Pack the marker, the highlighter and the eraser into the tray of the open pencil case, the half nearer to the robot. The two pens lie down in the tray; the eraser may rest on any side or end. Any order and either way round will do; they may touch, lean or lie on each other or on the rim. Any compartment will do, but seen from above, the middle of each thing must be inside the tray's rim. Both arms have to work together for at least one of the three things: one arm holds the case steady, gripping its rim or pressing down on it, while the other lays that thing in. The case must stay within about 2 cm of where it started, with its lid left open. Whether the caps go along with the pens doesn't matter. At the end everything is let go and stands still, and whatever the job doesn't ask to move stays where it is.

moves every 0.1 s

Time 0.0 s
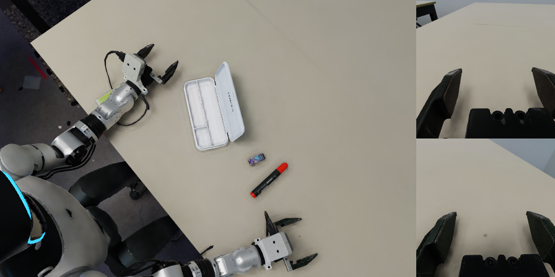C577 R560710237594512533534484407084e477684214 L468705361560505580580499440083e411693290

R500500500500500501460 L500497500500500500466
R500499501499499502460 L500493500500500500466
R501496504498498504474 L488486502499503502480
R503493508497497506492 L475482505498505503500
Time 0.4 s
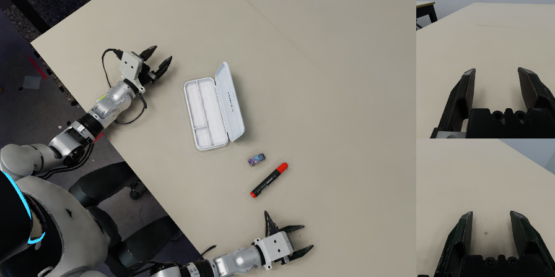C577 R560711238593518534536484408044e476685213 L465703361561506579579500439050e408693290

R503492507499497504500 L480484504499505502500
R504487509499497503500 L478490500497505502500
R505482511499497503500 L470497497495506504500
R505480514498497504500 L460496498494506506500
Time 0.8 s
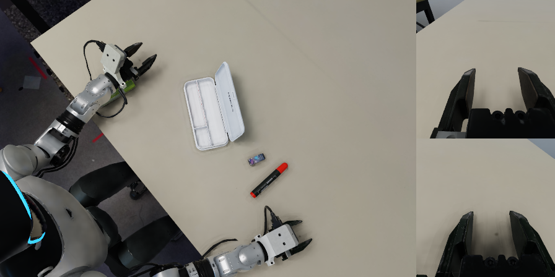C577 R560711241589528536542484411043e477685212 L455701361566513574575501433050e398694290

R504479518498496506500 L462496493491507507500
R502477522498496507500 L462498488489507508500
R502479518498497504500 L472499489490505507500
R498480520498496505500 L475499486489505508500
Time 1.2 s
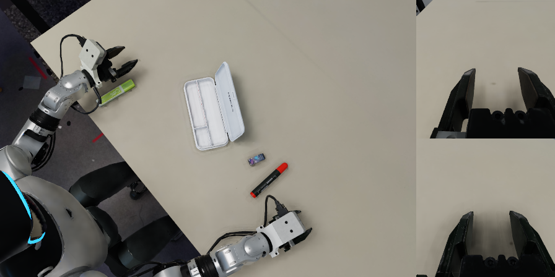C577 R559709247584538539547485413043e478683213 L444701358570526567569500428050e387692290

R495479524498495507500 L473501483487505511500
R491478529497494508500 L472502479486505513500
R488481529496495509500 L476501478485504513500
R484484529496495509500 L479502477485504514500
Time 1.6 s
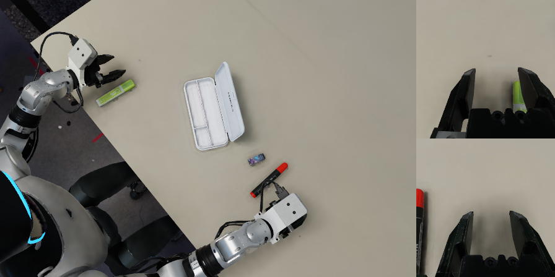C577 R554706257574553541555487417043e481680218 L436701349569548554563498422050e379687292

R480486531497494510500 L479503477485503515500
R478488530497495509500 L481504478486503515500
R479489527498496508500 L484504482487502514500
R483490522499496505500 L487502486490501511500
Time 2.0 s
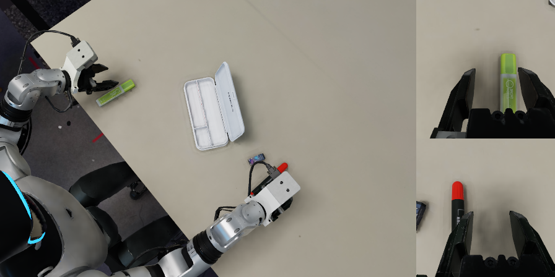C577 R545706266563565542561491421043e482677223 L433702341562567541558495419050e378683296

R488489517499497503500 L488502489491500510500
R491488515500497502500 L489502492493500509500
R493488514501498501500 L491502495494500508500e497489509
R495489512501498500500 L491502496495499506500e495489507
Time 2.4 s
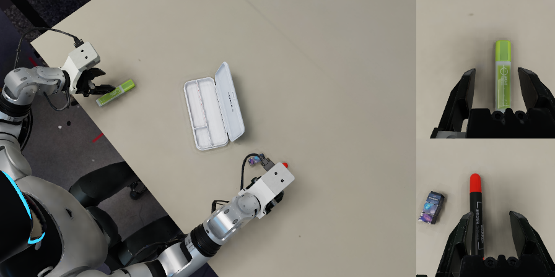C577 R540706270557571541564493423043e482677226 L431702338556575534557495418050e379680299

R497488512502499500500 L493502495494499504500
R498487511502499499500 L494502496495499504500
R500487509 L494500500497499503500
R501488508502499499500 L494501499496499504500
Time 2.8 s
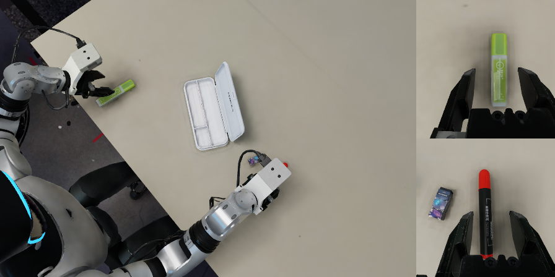C577 R538707271555573541565494424043e482676227 L430703336553579530556493417050e379678301

R500487510502499499500 L494501499495499505500
R500489510 L495501499495499505500
R501490507503499498500 L496501500497499502500
R504488506503499497500 L496500501
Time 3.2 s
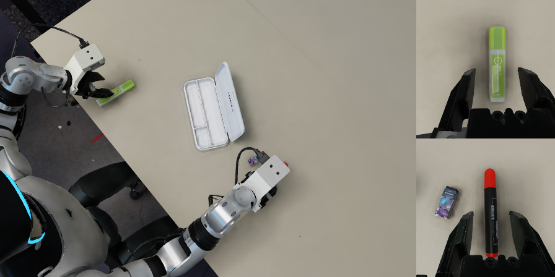C577 R536707272553574541566495425043e482676228 L430704335550583525555492417050e378675303

R505487506503499497500 L496498504
R505488504503500497500 L496497504
R506487504503500497500 L496498504
R506487504503500496500 L496498504
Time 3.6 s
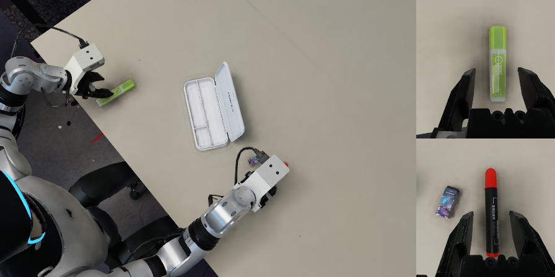C577 R536707273553574541566495425043e482676228 L430704335550583525555492417050e378675303

R506487504503500496500 L496498504
R506487504503500496500 L496498504
R506487504503500497500 L496498504
R506488504503500497500 L496498504
R506488504503500497500 L496498504
R507487504503500496500 L496498504
R507487504503500496500 L496498505
R507487504503500496500 L496498505
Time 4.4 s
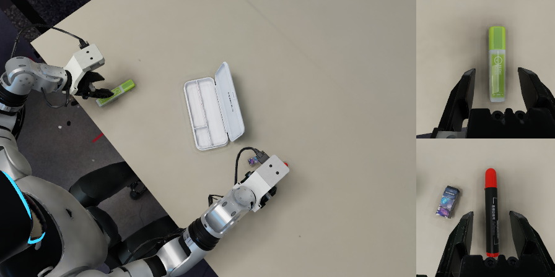C577 R536707273553574541566495425043e482676228 L430704335550583525555492417050e378675303

R506487504503500496500 L496498504
R506487504503500496500 L496497505
R505489504502500497500 L495497505
R504490504502500498500 L495498505
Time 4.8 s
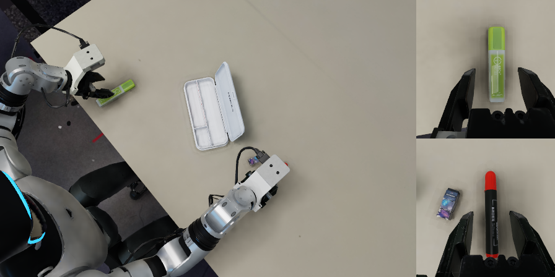C577 R537706273554573542566495425043e482676228 L430704335550583525555492417050e378675303

R504491503502500498500 L495498505
R504492503502500498500 L496497505
R504492503502500498500 L496497505
R504492503 L495498505
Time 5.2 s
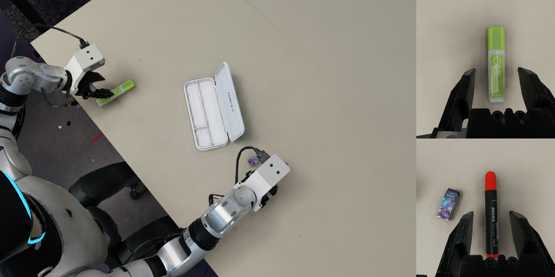C577 R537706273553573542566495425043e482675229 L430704335550583525555492417050e378675303

R504491503502500498500 L495498504
R504491503502500498500 L495498505
R503493502 L495498505
R503494502 L496497505
R503494502 L495497505
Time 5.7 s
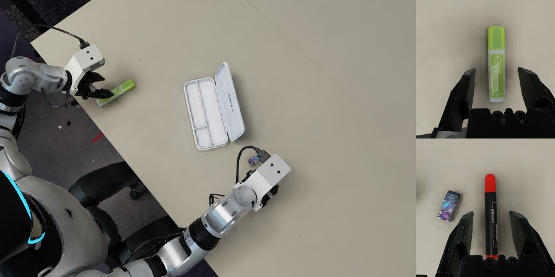C577 R537705273554573542566495425043e482675229 L430704335550583525555492417050e378675303

R503498501503500500500 L495498505
R504501500505500503500 L495498505
R504507500506500504500 L495498505
R504512500505501505500 L496497505
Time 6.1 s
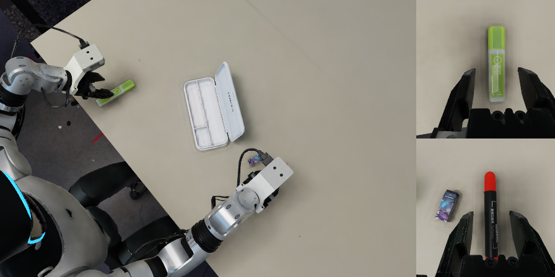C577 R538708273551574545566500425043e483675228 L430704335550583525555492417050e378675303

R504511501505501504500 L496497505
R504509501504501503500 L495498505
R504504502504500501500 L495498504
R504503501 L495498505
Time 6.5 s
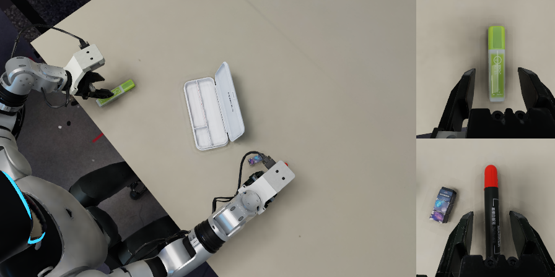C577 R538712273548574547566505425043e483675228 L430704334550583525555492417050e378675303

R504503502 L496497505
R503505501 L496497505
R503505501 L496498505
R502502502 L496498504
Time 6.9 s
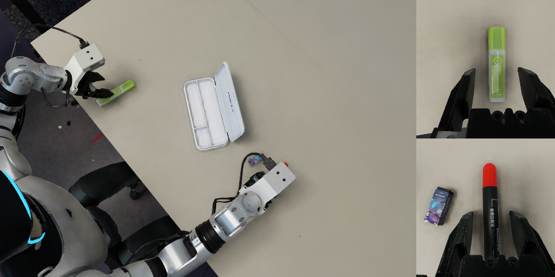C577 R538714273548574548565506425043e483675228 L430704335550583525555492417050e378675303

R501501503 L495498505
R501499503 L495498505
R500498503 L495498505
R501496503 L496498505
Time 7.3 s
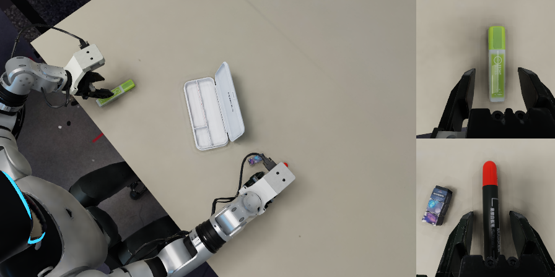C577 R538715273548574548565507425043e483675228 L430704335550583525555492417050e378675303

R501496503 L496498505
R501497502 L496498505
R501496502 L496498504
R501496502 L496498504
R501497502 L496498504
R501497502 L496499504
R501497502 L496499503
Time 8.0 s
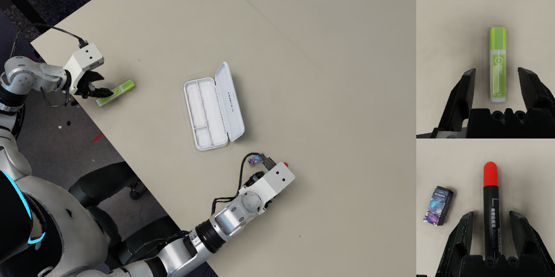C577 R538715273548574548565507425043e483675228 L430704335550583526556492417050e378675303

R501497502 L497499503
R501497502 L497499503
R501497502 L497499502
R501497502 L497499502
R501498501 L498499502
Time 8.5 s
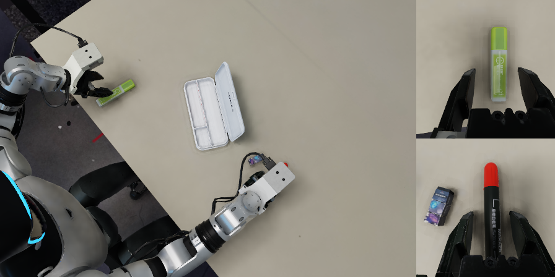C577 R538714274548574548566506425043e483675228 L430703335550583526556492418050e378675303

R501498501 L498500502
R501498501 L498500502
L498499502
L498499502
L498499502
L498499502
L498499502
L498499502
L498499502
L498499502
L498499502
L499499502
L498499502
R500500500499500501460 L498499502
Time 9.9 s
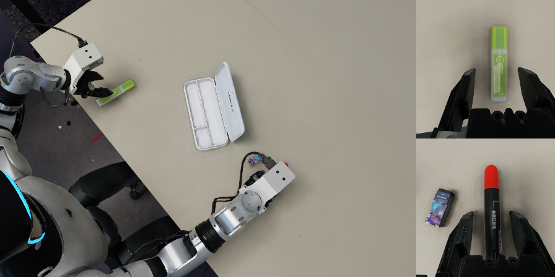C577 R539714274548573548566506425035e483675228 L429704335550583526556492418050e378675303

R500501500499500501460 L498499502
R500502499499500501473 L498499502
R499502498500500500483 L498499502
R499502498500500500483 L498499502
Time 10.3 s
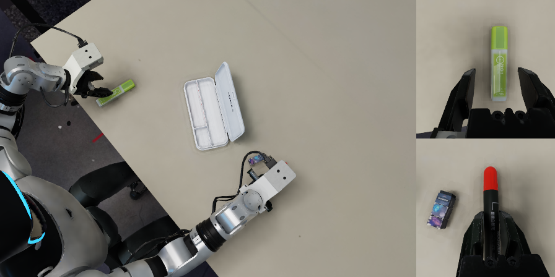C577 R539714274548573548566506425018e483675228 L429704335550583526556492418050e378675303

R499502498499500500483 L498499502
R499502498 L498499502
R499502498 L499499502
R499502498
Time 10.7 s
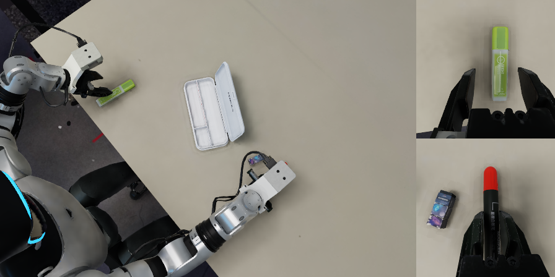C577 R539713274548573549566506425018e483675228 L429703336550583526556492418050e378675303

R499502498
R499499498
R499496498
R498485498499498500490
R498474499500496498490
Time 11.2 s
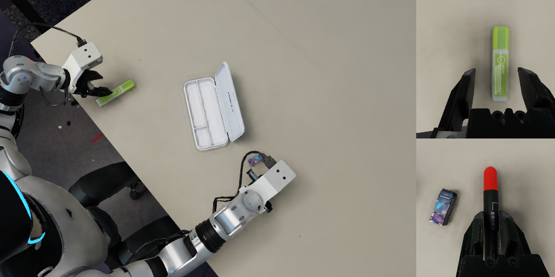C577 R539711273548574548567505426018e483674228 L429703336550583526557492418050e378675303

R494460510499489496490
R488452523498483495490
R483453531497480495490
R479460532496480495490
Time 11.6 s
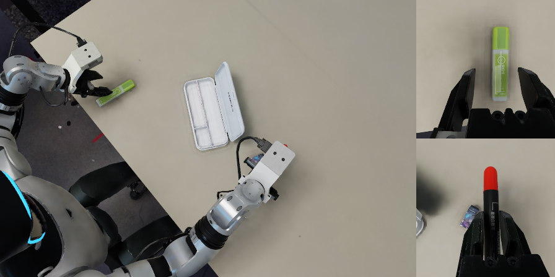C577 R536695281545571555578499438018e487667229 L429703336550583526557492418050e378675303

R476467532496480495490
R475472531495480495490
R475480528495481495490
R475485526496482495490
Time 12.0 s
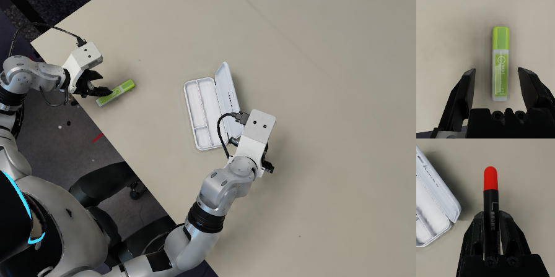C577 R527681294534570563592489462018e488658235 L429703336550583526557492418050e378675303

R481492518497487497490
R478494520498487497490
R472496523498484496490
R478497518498487497490
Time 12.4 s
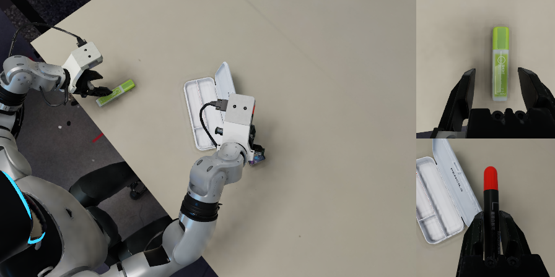C577 R519679302526570566596484479018e487655238 L429703336550583526557492418050e378675303

R476502516498487496490
R471507518498485496490
R475506515499488497490
R477513512499488497490
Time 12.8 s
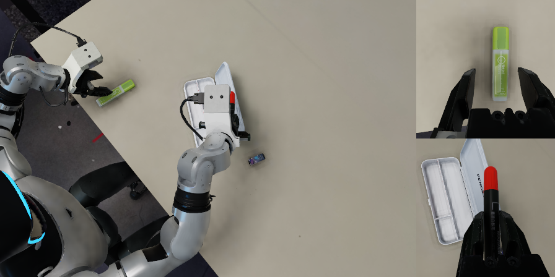C577 R510681307518571568598479496018e486656239 L429703336550583526557492418050e378675303

R475520511499488497490
R474522512499487496490
R479523511499491497490
R486525508500494498490
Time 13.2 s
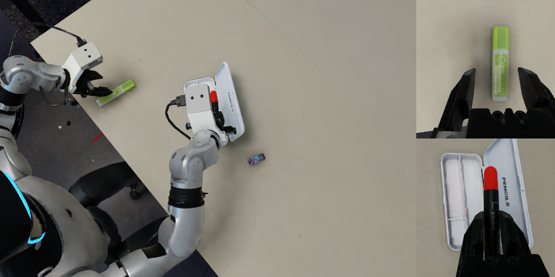C577 R502688311511572569596476510018e484660240 L429703336550583526557492418050e378675303

R490524506500496498490
R494520504
R495516504500498499490
R498511502
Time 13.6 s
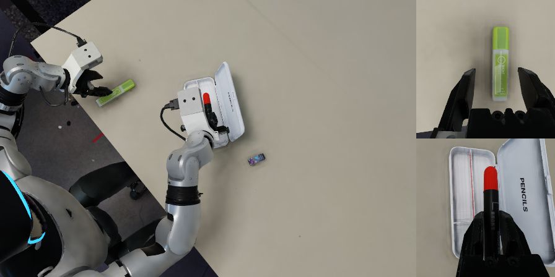C577 R498696312509572569595474515018e482665240 L429703336550583526557492418050e378675303

R501509502
R501510501
R502511501
R502510501
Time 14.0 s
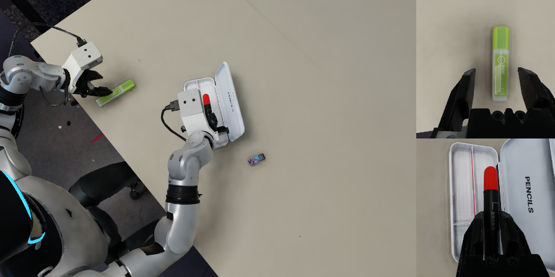C577 R498698313509572569595473516018e482666240 L429703336550583526557492418050e378675303

R502509502
R502509501
R502508501
R502505500
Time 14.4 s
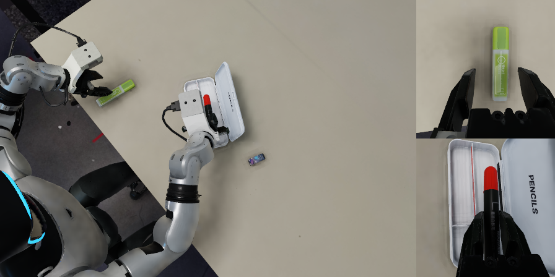C577 R498701314509572569595473516018e481667241 L429703336550583526557492418050e378675303

R501503500
R501502499
R501502499
R501502499
R501502499
R501502499
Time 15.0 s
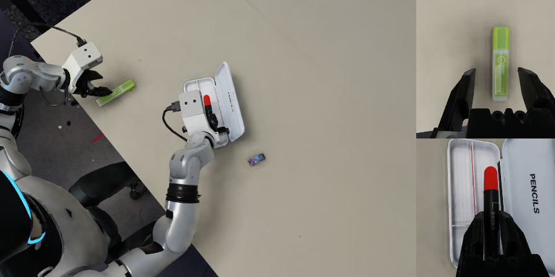C577 R498702313509572569595473515018e481667241 L429703336550583526557492418050e378675303

hold
hold
hold
hold
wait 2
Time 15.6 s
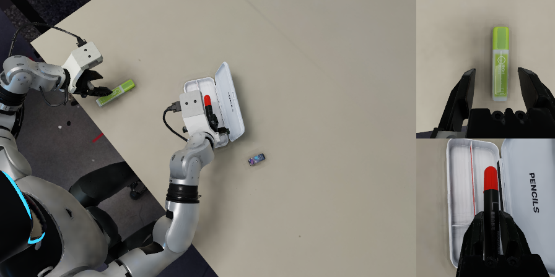C577 R498702313509572569595474515018e481667241 L429703336550583526557492418050e377675302

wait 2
R501502501 L501502499501500499500
R502504502 L502503498502501497500
R504509503 L505508496506502492500
R505512504 L508512495509502488500e478505477
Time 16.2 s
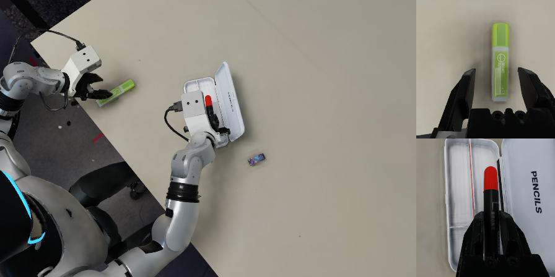C577 R499703314509572569596474514018e480667241 L429705335552581527556492418050e375675300

R505513504 L510513497508502490500e484505480
R505512503 L511508500506502492500
R503509503 L509508500503502495500
R502507502 L504510498502501498500
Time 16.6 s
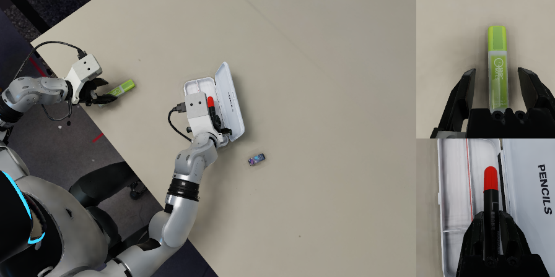C577 R500708315509572569596475514018e479668243 L431710334559574532554493416050e371677295

R502505502 L503509498
R501502502 L502507498
R501502502 L502507498
R501502503 L502508499
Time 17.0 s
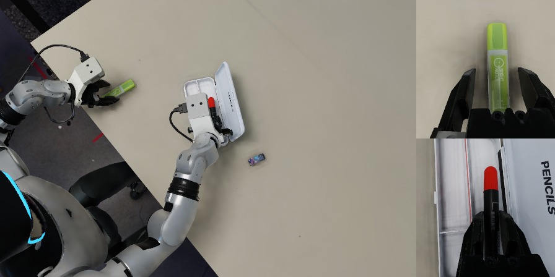C577 R501710315509572569596475513018e478668244 L432712334559573533554494416050e371678294

R501504503 L502508499
R501502502 L502505499
L501503498
R500498501 L501501498
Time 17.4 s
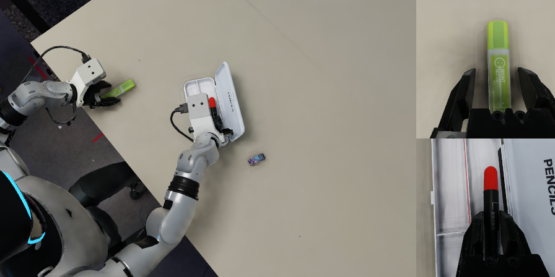C577 R501711315509572569596475513018e477668244 L432714334559573533554494416050e371678294

R499498501 L501501498
R499498501 L501501498
R499498501 L501501498
L501501498
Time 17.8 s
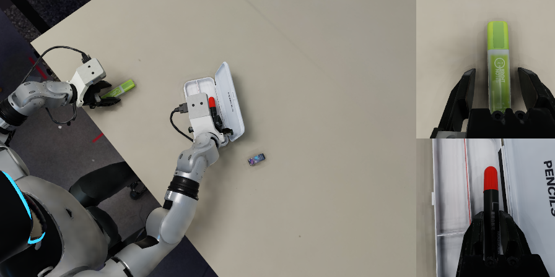C577 R501711316509572569596475514018e477668244 L432714334559573533554494416050e371678294

L501501498
L501501498
hold
hold
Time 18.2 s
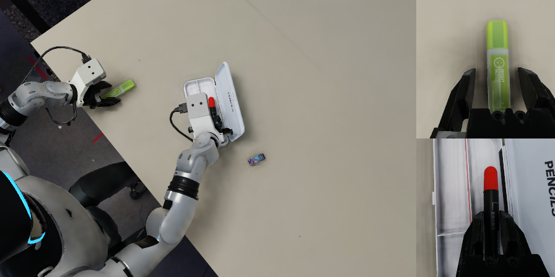C577 R501711316509572569596474514018e477668244 L432714334559573533554494416050e371678294

hold
hold
hold
hold
R501500500500500501514 L500500499500500499460
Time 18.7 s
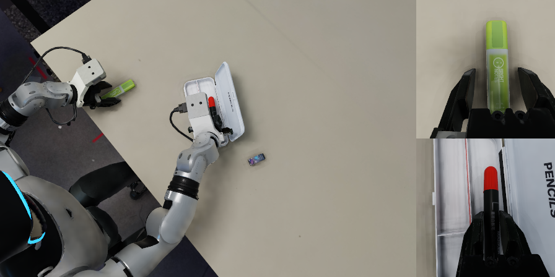C577 R501711316509572569595474515019e477668245 L432714334560573533554493416043e371679294

R501500500500500501506 L500500500500500499460
L500500500500500499465
L500499501500500500476
L500500501500500500477
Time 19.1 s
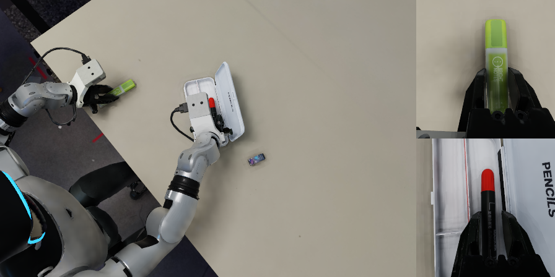C577 R502711316509572569595474515024e477667245 L432714334560573533554493416025e371679293

L500500501500500500477
hold
hold
hold
R499497500
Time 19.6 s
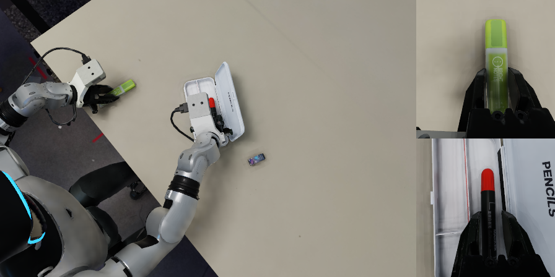C577 R502711316509572569595474515024e477667245 L432714334561573533554493416025e371679293

R498494499
R497486498 L499496500
R497481496500502500500 L498492500
R497480488503508502500 L501484502501497499490
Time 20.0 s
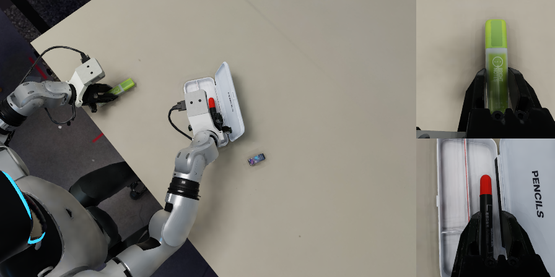C577 R501705315510571569596473513024e479668242 L432713334560572533554493416025e372679294

R498480481507514503500 L505478503500495498490
R501482475509517503500 L517479508500488496490
R503483474510518502500 L527485512499483495490
R504488481507512501500 L521495506498488497490
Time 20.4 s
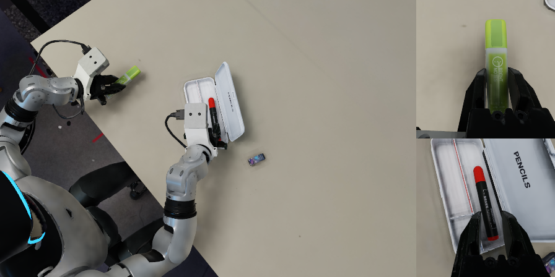C577 R500701307521566573597477493024e479675234 L440705338560567544566490425025e381684296

R508490481506512501500 L520501505498488500490
R511493478506515501500 L526501506498485499490e533511505
R509496481505513501500 L527499503498488498490e528507504
R511495482505514500500 L527500501498487499490
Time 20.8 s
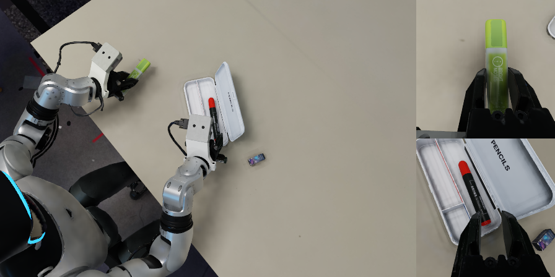C577 R503699301532561573595479477024e477680230 L448704342552567553578489438025e392688298

R514497480505515501500 L534499500498485498490
R511499483504513501500 L530499499499488498490
R514499483504514501500 L527500498499486499490
R517501482503516501500 L531498497499483499490
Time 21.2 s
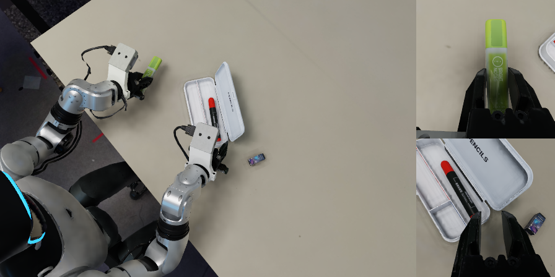C577 R507699295542558570590483460024e474684229 L459703341544567560587485453025e405690296

R514502485502513501500 L528497495499488499490
R517502485501514501500 L527497494500487500490
R520504484501517502500 L532496491499484500490
R516505487500513502500 L529495490499489499490
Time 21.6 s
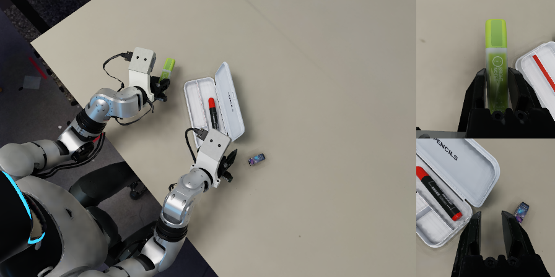C577 R512698292551557565583486447024e472685230 L468703340535568564593482468025e417690293

R517508487499514503500 L525495489499487500490
R521508488499517504500 L529494483499484499490
R516506491499513503500 L527493484500489499490
R517505493499512503500 L520493486500488500490
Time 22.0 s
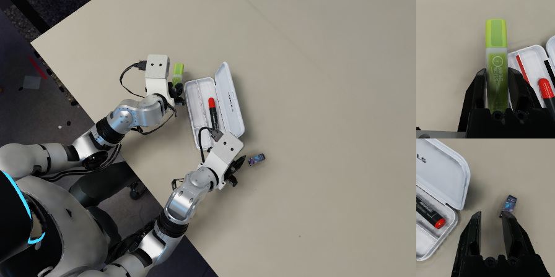C577 R519700288559560554573490432024e470684234 L476703335521571568598481489025e428686287

R517505494498512503500 L521492484499488499490e527487480
R517505494498513503500 L525491480499489498490e529484478
R514507495498511503500 L517492484500489499490
R512506496499509502500 L513491488501491499490
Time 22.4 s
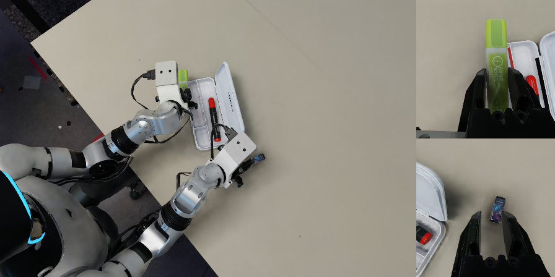C577 R524701287563563546564492423024e470682237 L481702331512573567598480504025e435682282

R510505498499508502500 L513491487501493498490
R507503499499506501500 L512490488501495498490
R506503500499505501500 L512490489501496498490
R505502500499504500500 L512490489501498499490e512488487
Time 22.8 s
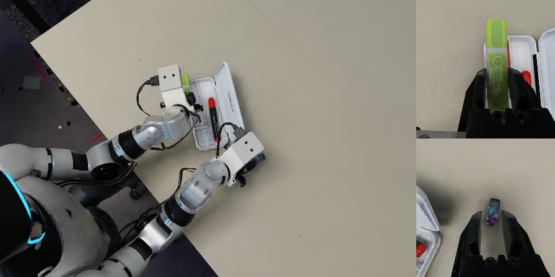C577 R527703287565565540557494418024e471680240 L483702327506575566597479515025e439679280

R504501500499503500500 L511490491502499499490e510490487
R504501500499505500500 L509490493502497499490
R504501501499506501500 L509489494502494498490
R503501501499505500500 L510489492502497498490
